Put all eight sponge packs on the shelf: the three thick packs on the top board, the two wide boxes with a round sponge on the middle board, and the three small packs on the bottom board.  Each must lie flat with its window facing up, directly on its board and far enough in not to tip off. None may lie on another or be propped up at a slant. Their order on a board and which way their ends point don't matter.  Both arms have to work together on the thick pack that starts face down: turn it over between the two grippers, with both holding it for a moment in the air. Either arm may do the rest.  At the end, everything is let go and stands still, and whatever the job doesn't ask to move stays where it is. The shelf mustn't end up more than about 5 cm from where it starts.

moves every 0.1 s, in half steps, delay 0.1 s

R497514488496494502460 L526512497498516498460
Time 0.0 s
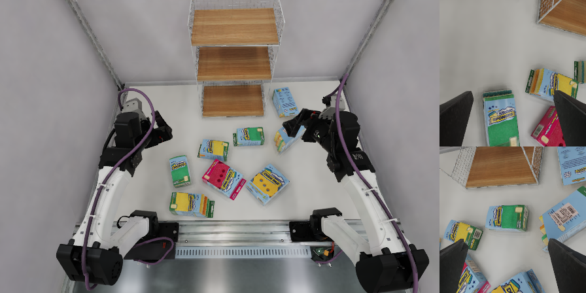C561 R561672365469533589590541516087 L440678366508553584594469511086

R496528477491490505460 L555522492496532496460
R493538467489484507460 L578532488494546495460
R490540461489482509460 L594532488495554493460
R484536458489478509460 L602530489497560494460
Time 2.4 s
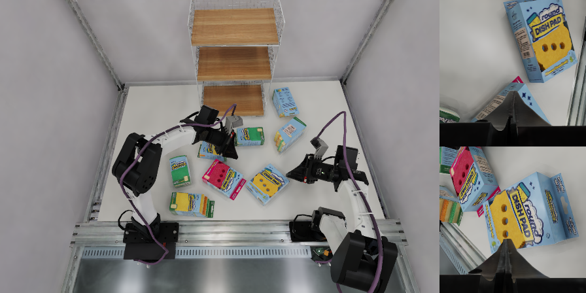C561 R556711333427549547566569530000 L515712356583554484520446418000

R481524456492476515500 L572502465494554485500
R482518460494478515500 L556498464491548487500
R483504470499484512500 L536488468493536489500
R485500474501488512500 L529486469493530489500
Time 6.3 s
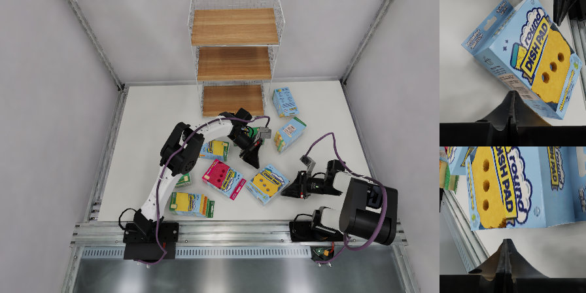C561 R553729324416544531553579532000 L534726350573544448479442421000

R486510523 L517520470
R488506523 L518516468
R496490522507500493500 L506496479506500499500
R497472526517494488500 L499476486513502493500
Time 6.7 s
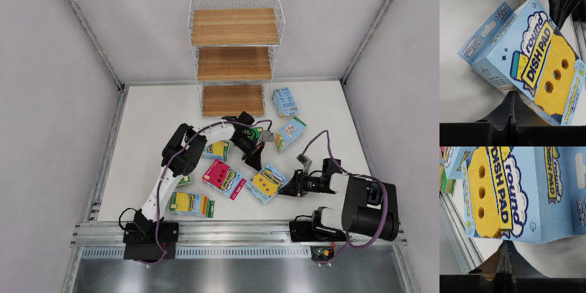C561 R551730326415545529553579531000 L536727348573544448479442421000

R498456534532486481500 L495458489524504484500
R498442542539480478500 L490442495530506479500
R497440548545474475500 L488430499537506474500
R497444550545472475500 L490422501539506470500
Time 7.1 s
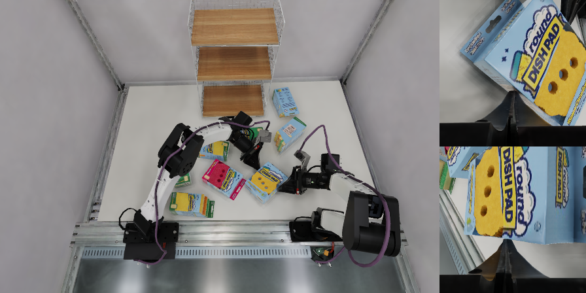C561 R550723329417548527555570546000 L534724350576546453477452415000

R497450550545468475500 L490426501539506470500
R497452550547468475500 L492430501539506470500
R496458552547466475500 L494438501539504472500
R494466552549464477500 L492448501539504472500
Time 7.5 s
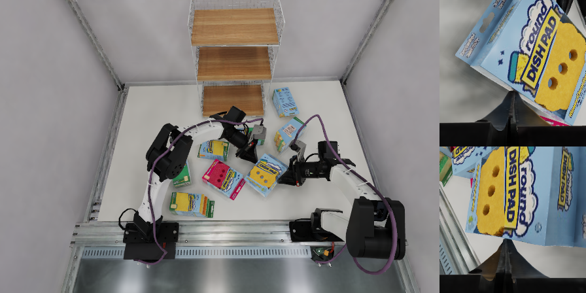C561 R549716334418552523553555565000 L531717353581545461472471408000

R494472552549462477500 L492454501539502474500
R492474553550460479500 L494456503541502474500
R492474553552460479500 L496456504543502474500
R491472551552458481500 L496454504545502475500
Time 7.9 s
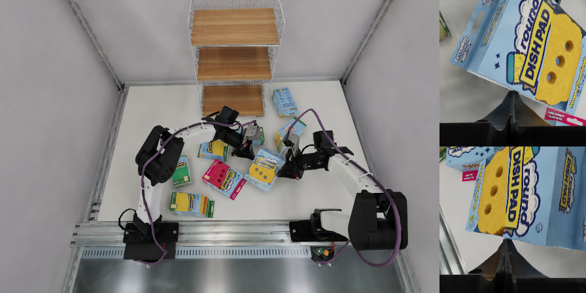C561 R548713339420557517544539581000 L528714355585544470472488405000

R489472549554458484500 L498454502547504475500
R487474545554458484500 L498454502549504475500
R486474541554458484500 L500456500551506475500
R484476537554458484500 L500456498553508475500
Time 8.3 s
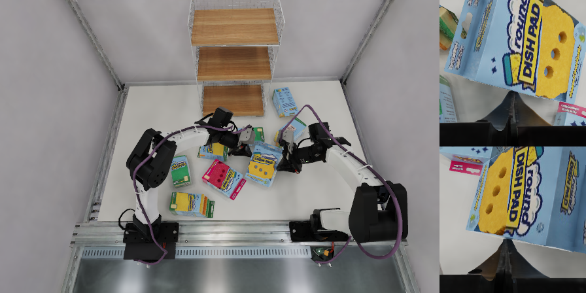C561 R547711343422561513530519593000 L525712357588543477472506404000

R485476531554460484500 L503456494555512476500
R483476526556462486500 L505456492557514476500
R484476518556464484500 L505458487557518474500
R484474514560464484500 L506458481559520474500
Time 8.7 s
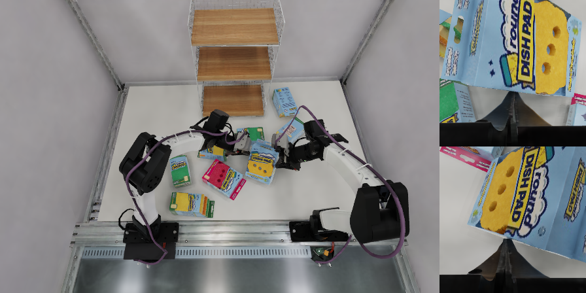C561 R546710345425566511514499599000 L524710357589542482469527409000

R483474508560466484500 L507462477561522474500
R483482504558466484500 L507462475561524476500
R486492502554466482500 L507464473561524476500
R489498505554468482500 L507468471559526476500
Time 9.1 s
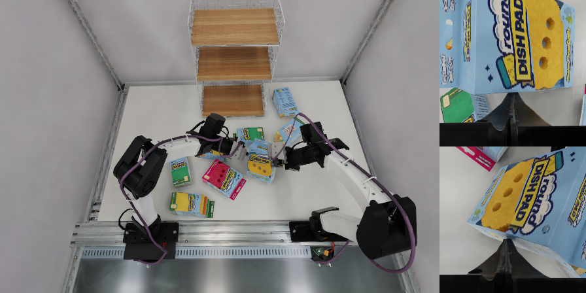C561 R544707342429569513496477597000 L523709356591539484465549420000

R491500509554468480500 L505472468559524476500
R491500509554468480500 L506474466559524476500
R491506511554468480500 L504484466557524476500
R493514511554466480500 L501490468557524478500
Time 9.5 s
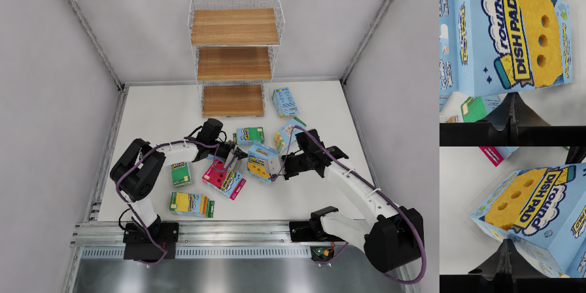C561 R543708339433573515477461589000 L522710353591537484462567437000

R493522513554466480500 L501500468555524478500
R492526515555468478500 L501504468555522478500
R494528519544478485500 L503510472542518480500
R497530526533488489500 L505520476530514485500
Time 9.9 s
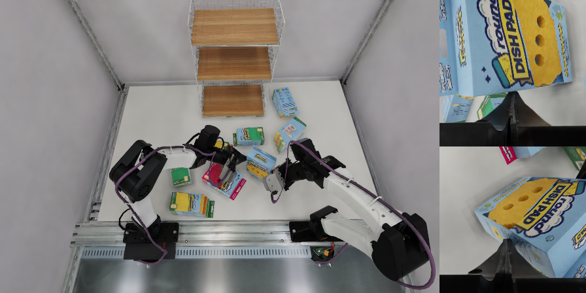C561 R541713336437576516457449575000 L521712351593535485462582457000

R505516527525496497500 L500516484517510490500
R512504523520500498500 L492514485509508493500
R520494518518500500500 L477508488502506496500
R529492509516502502500 L464506494500506496500
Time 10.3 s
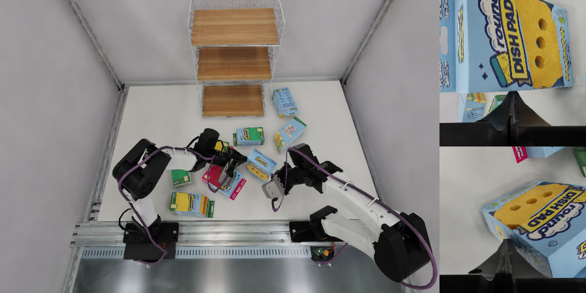C561 R543716337438576518454446570000 L521713351593533484464586464000

R532490501501510506500 L458502500486498502500
R530494487485516512500 L451498503471492507500
R529496477470522515500 L454490499459486512500
R525488474464526518500 L458476502452484513500
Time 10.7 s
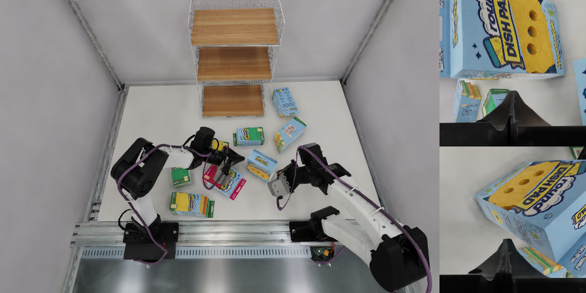C561 R548714338437574523462444574000 L516715352593534483462582456000

R531470471467530511500 L461464506451482511500
R537456470467536505500 L463460510449482511500
R544450464468538497500 L449472491450478519500
R549450459467540490500 L437480467453474525500
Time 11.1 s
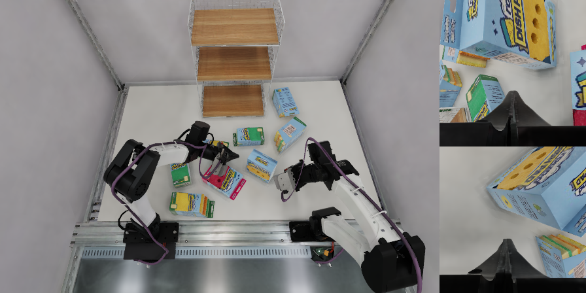C561 R554708336437574523475452584000 L511711355592535484463568437000

R542458462465542486500 L428486444460472532500
R538466468466542482500 L418494437468468537500
R531480475471536485500 L428516444474472535500
R514482485472536483500 L420538441471470541500
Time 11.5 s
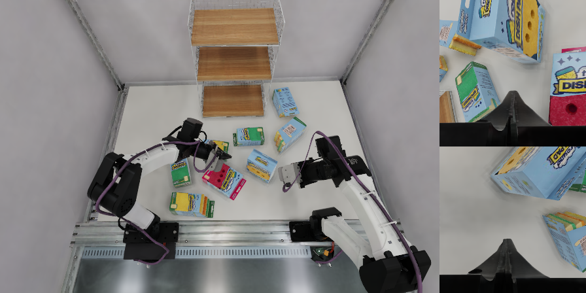C561 R558700332444579525487462592000 L503704349590542488464556426000

R502478496472540481500 L416546439469468543500
R498478502478534484500 L425544446474472539500
R488474515480542482500 L422534439476472540500
R480474522480546482500 L418534437475470542500
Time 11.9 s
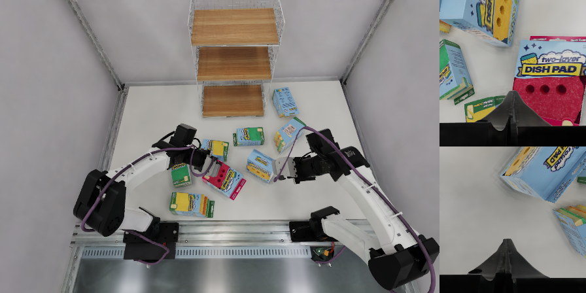C561 R556697332451585520495474596000 L494705342584554493465544417000

R476474520484540484500 L426538442478474538500
R471476529484544484500 L420536437477472542500
R472480533484548482500 L416538435475470544500
R475478529490540485500 L426538442478474540500
